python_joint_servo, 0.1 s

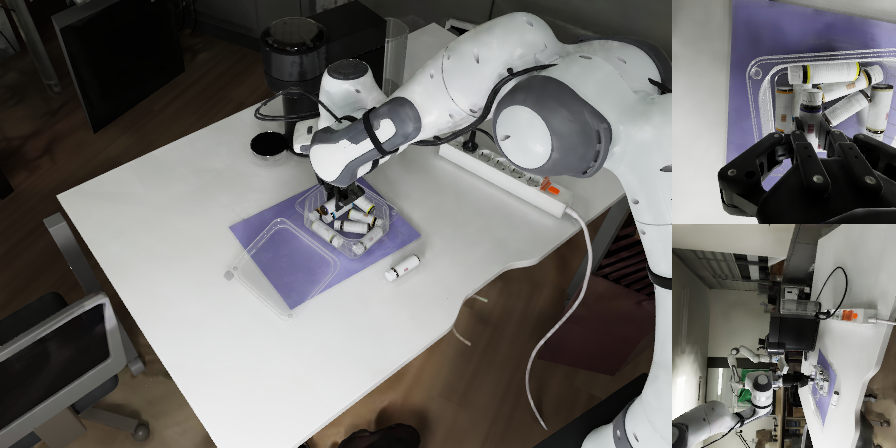R joints 5 43 4 -96 -3 145 -94, 691 104 63, 8 1 -100, -97 -22 -8, 22. Camera -30 518 959, 56 -32 -76, -50 -87 0
arm.servo_j([0.085, 0.758, 0.072, -1.676, -0.054, 2.528, -1.634])
arm.gripper.move(0.022)

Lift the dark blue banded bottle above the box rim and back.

arm.servo_j([0.069, 0.813, 0.089, -1.623, -0.051, 2.553, -1.668])
arm.gripper.move(0.000)
